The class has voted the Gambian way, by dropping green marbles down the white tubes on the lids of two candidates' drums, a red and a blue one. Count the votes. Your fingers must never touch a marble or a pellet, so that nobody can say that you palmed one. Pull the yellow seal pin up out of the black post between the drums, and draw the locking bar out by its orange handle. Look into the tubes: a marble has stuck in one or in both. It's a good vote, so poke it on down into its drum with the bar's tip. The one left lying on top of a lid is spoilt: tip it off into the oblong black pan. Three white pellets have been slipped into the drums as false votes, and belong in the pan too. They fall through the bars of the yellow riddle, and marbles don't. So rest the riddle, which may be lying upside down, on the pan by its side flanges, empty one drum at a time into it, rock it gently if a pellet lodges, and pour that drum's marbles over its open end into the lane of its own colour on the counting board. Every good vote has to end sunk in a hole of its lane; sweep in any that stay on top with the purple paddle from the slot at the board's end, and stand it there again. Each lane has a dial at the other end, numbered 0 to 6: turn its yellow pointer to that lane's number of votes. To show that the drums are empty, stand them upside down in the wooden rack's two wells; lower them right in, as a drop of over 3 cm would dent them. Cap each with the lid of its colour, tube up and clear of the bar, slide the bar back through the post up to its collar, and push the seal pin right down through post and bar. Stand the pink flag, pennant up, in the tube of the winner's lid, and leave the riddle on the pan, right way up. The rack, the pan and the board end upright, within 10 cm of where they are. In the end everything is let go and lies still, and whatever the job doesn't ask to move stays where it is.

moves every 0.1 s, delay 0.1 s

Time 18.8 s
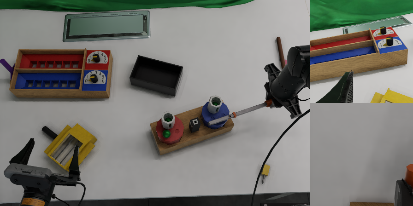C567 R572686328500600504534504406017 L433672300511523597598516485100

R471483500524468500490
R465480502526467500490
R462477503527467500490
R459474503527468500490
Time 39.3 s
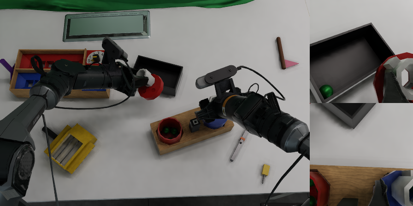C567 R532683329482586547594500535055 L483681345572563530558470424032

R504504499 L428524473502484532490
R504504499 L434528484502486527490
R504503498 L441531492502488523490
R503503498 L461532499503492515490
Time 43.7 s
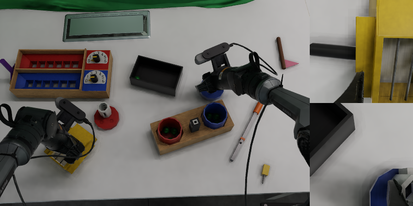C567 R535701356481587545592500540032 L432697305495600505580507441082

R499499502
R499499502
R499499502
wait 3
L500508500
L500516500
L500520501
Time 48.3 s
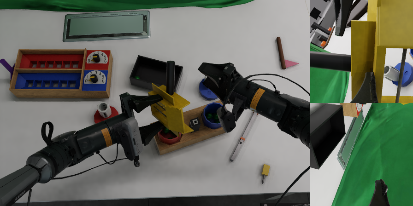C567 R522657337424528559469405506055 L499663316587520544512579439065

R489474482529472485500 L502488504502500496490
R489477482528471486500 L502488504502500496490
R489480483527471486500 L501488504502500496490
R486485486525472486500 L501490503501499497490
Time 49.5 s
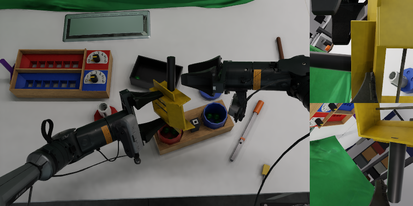C567 R510643327405526519468437429055 L500660317588516544515579440065

R499504502
R500504502
R500503501
hold
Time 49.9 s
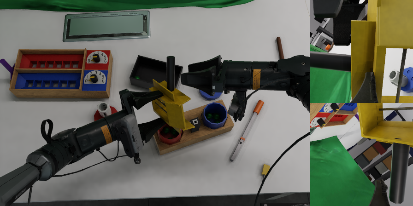C567 R510643328406527520467437430055 L500660317588516545515579440065

hold
hold
R494502502500499499487
R487504504500499499487
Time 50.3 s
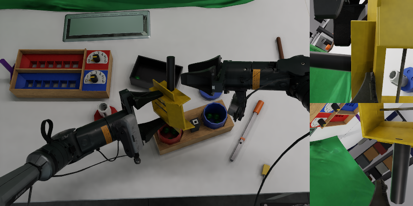C567 R510644328406527520467437430052 L500660317588516545515579441065

R482505506500499500493
R480504507
R481502507
R482501507
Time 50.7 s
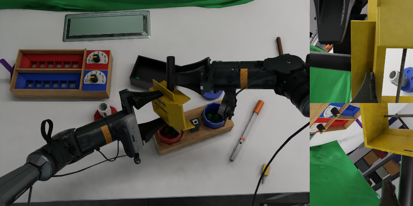C567 R504647329406529518467437429042 L500660317588516545515579441065

R489499505
R494497503
R498495502
R499495502
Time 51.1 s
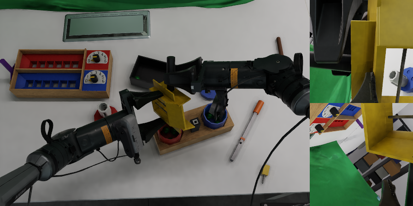C567 R501648330406529518467438429042 L500660317588516544515579440065

R499495502
R499496501
R500497501
R500498501
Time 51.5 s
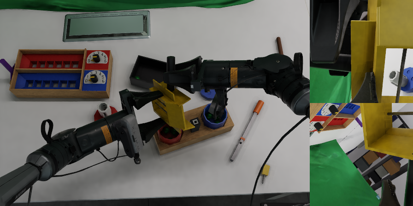C567 R501647330406528519467438429042 L500660317588516544515579440065

hold
hold
hold
R500500500500500500464
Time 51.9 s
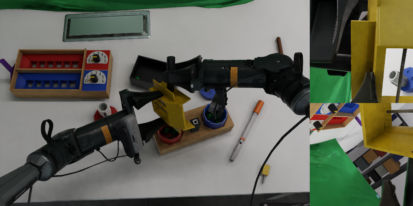C567 R500647330406528519467437429042 L500660317588516544515579440065

R500500499500500500464
R500500499500500500479
R500500500500500500490
R500500500500500500490
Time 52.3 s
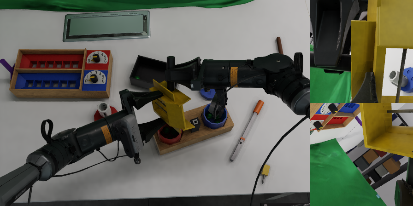C567 R501647331406528519467437429017 L500660317588516544515579441065

R500500500500500500490
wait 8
L500500500500500500522
L500500500500500500522
L500501500500500500514
L500502499
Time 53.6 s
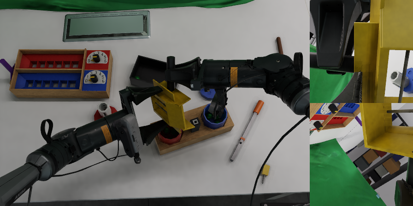C567 R500647331406528519467438429017 L500659317588516545516579441085

L492501496
L484500492
L470502480496501500500
L460506471492500501500
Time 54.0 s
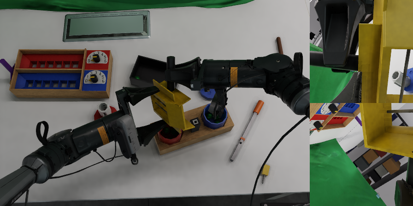C567 R500647331406528519467438429017 L497658316588515545517579441085

L470518461480500499500
L483529456469499497500
L495538466462497495500
L499543478460496495500
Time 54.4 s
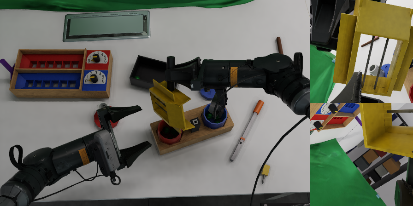C567 R500647331406528519467438429017 L489661304589520542521564426085

L505547499460496495500
L508550515460495495500
L514549524465496495500
L518544530470496495500
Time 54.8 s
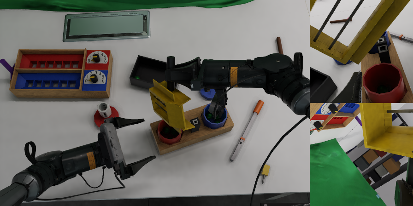C567 R500647331406528519467438429017 L490676304589531535528524407085

L519533525481497496500
L518525517488498497500
L512515508495500498500
L506508503
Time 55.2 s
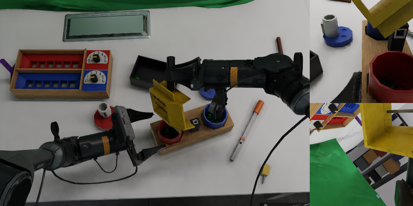C567 R500647331406528519467438429017 L496687312589533531533501405085

L502504500
L501503498
L500504498
L500504499
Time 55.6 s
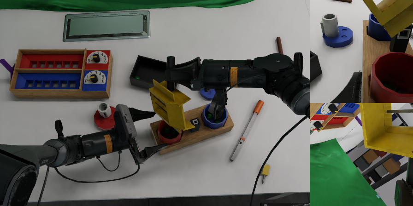C567 R500647331406528519467438429017 L497688313589533531532500405085

L500503499
L500502499
hold
hold
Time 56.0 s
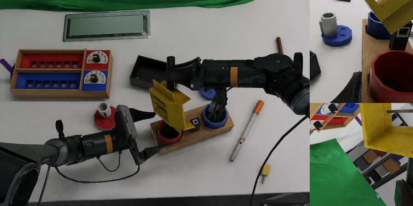C567 R500647331406528519467437429017 L497688312589533530532500405085

R502501503495505502490
R503503507490510505490
R505505511484515508490
R506505513481518510490
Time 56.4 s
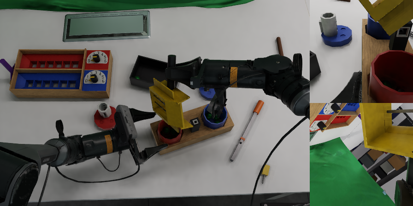C567 R501648332407527523464432436017 L497688312589533530532500405085

R508504515477522512490
R509504517475524514490
R509505518473526516490
R509506518472526517490
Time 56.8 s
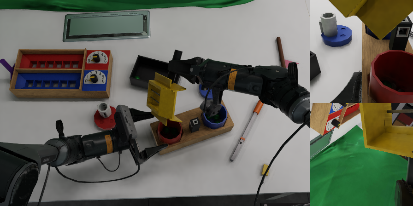C567 R503650338411525539461415465017 L497688312589533530532500405085

R509506518472526518490
R509506517472525518490
R509506516472524519490 L505505501
R508507515472524520490 L511510503
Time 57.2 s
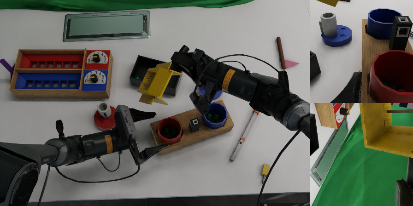C567 R505653346422526557473404505017 L497689312589533530532500405085

R506508513471523520490 L516512506
R505510512471523521490 L518511509
R503511512471523521490 L518510509
R501509512472522522490 L517509509
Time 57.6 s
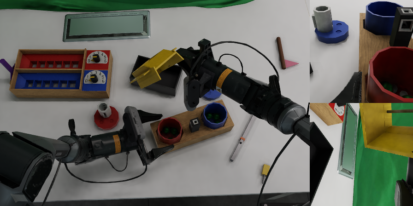C567 R508657350434532568499409541017 L502694313589534529531499405085

R499508511472522522490 L511504507
R497507510473521522490 L506500505
R495507508473521523490 L502498504
R494508507473521523490 L502497503
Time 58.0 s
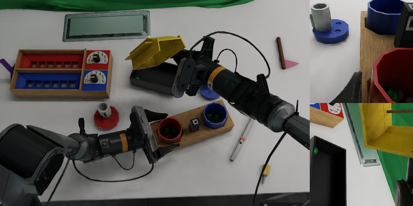C567 R508661354444542572532431565017 L505696314589534529532499405085

R493508505473520523490 L501497503
R492508503473520523490 L501497503
R490508501473519523490 L501498502
R489508501473519523490 L501498502
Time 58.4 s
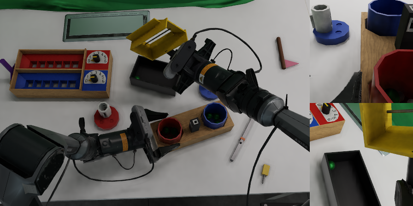C567 R507666355451553569562466571017 L505696315589534530532500405085

R487507499472518522490 L500499501
R487508499472518522490
R485508497472518522490
R485508496472517522490
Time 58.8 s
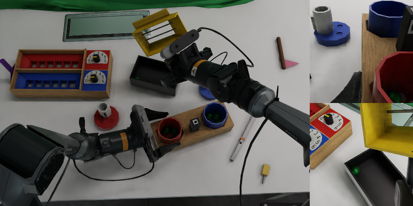C567 R503670354452564560581506559017 L505696315589533530532500405085

R484508495471517521490
R483508494471516520490
R483508494471516520490
R484509495470516519490
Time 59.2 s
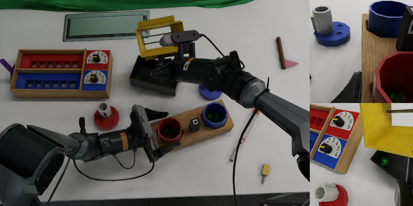C567 R497675351447572545585543532017 L505696315589533530532500405085

R484509494469515519490
R484508494469515518490
R483509493469514518490
R483509492468513518490
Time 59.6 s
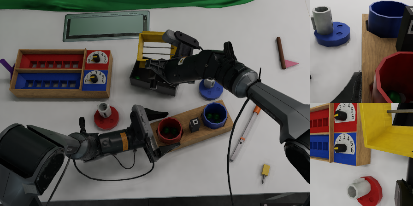C567 R492680347439575527577564495017 L505696315589533530532500405085

R485513493471511515490
R487516494475509513490
R492518497485505508490
R496518499493502505490
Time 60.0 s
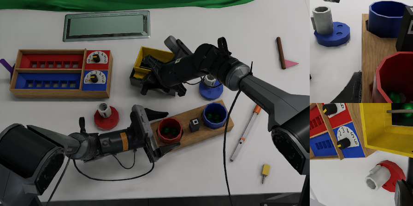C567 R487686344431571511563567461017 L505696315589533530532500405085

R500511501
R502506501
R503503501
R503502501
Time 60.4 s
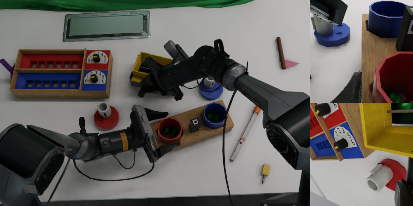C567 R485689344428569509560567456017 L505696315589533530532500405085

R503502501
R504502501
R503502502
R502501502
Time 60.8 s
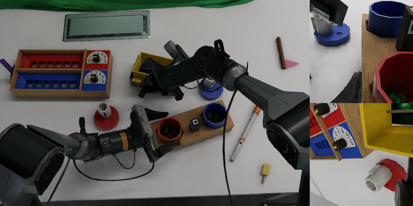C567 R486689343429570508561567458017 L505696315589533530532500405085

hold
hold
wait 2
R501504500
R501508501500501499490
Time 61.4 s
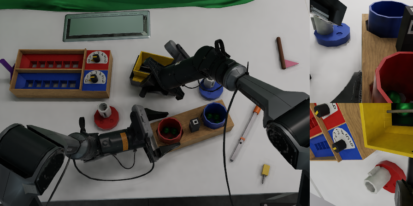C567 R486689344429570509561568458017 L505696315589533530532500405085

R502509503
R502509504
R501508504501500500490
R501507505502500500490
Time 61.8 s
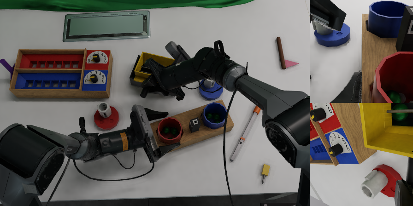C567 R487691345429570510561567458017 L505696315589533530532500405085

R500509502504500498490
R500512500506500497490
R499513497508500497490
R497512496508500497490
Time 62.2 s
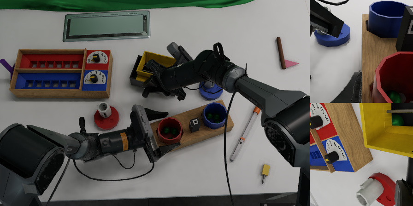C567 R488695346431571514562568461017 L505696315589533530532500405085

R496507496505500498490
R497503496
R498501495
R498501495
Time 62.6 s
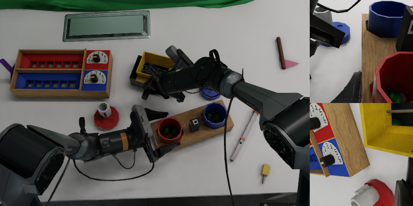C567 R487697346432571519563570465017 L505696315589533530532500405085

R498501496
R499501496
R499501496
R499501496
R499501496
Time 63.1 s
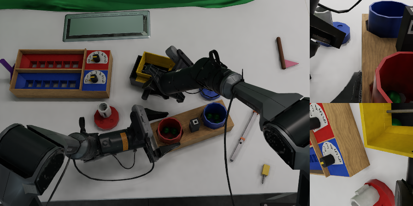C567 R487697346432571519563570465017 L505696315589533530532500405085

R499501497
hold
hold
hold
R500501500500499500540 L500500500499500501466
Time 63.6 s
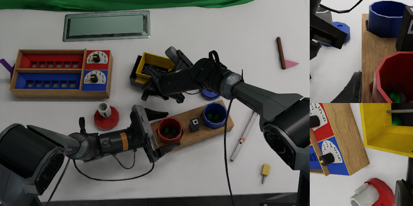C567 R487697346432571519563570465017 L505696315589533530532500405085

R500501500500500500540 L500500500500500500466
R500500501500500500540 L500500500500500501481
R500500501500500500538 L500500500500500501489
R507492500501500500524 L500500500500500501489
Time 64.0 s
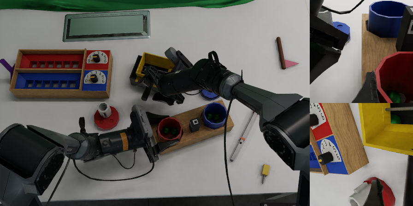C567 R487697345432571519563569465069 L505696315589533530532500405064

R514485498501500500509 L500500500500500500489
R530479491505492495500 L500494500
R543475487509485490500 L500487500
R551477484514477484500 L501480500
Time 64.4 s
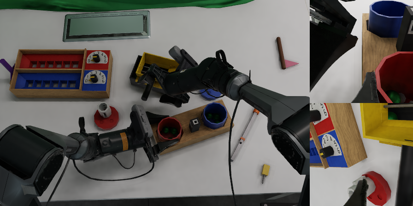C567 R492693343433572518566569470085 L505695315589534530532500405064

R552479481517472480500 L501475500
R551480479518469478500 L501473500
R550479477518468478500 L502472501
R549480476518468478500 L502470502
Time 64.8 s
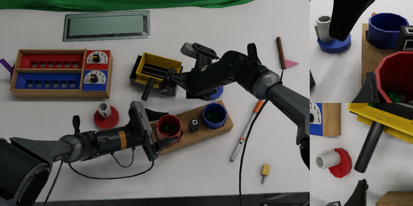C567 R508685338444582514583556506085 L505688315589535530532500405064

R549481475518468478500 L502469503500500499490
R548489475518468477500 L505469521498493501490
R547496475519468477500 L507470539496486502490
R543512476518470478500 L508473559492477501490
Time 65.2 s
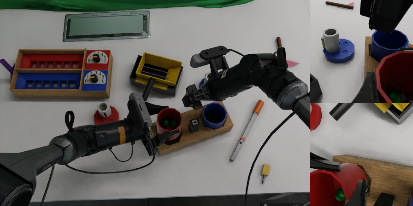C567 R524679330460590514583530547085 L505680318587537533536499407064

R539524477517471480500 L508476569489471500490
R525529488513479486500 L506478571485467498490
R512527498510486491500 L503481570483464496490
R503515504507494496500 L501485561481463494490
